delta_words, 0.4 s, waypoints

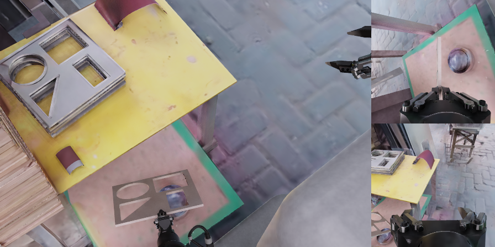R 300 792 550, -65 60 46, 59 2 80, 88. L -56 1118 314, -16 71 69, 16 71 -69, 6. Camera 1335, 0 90 44, 100 0 0

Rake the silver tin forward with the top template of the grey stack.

L right 6 up 25 near 18 tipaway 3 ccw 1 tipleft 1 close 6
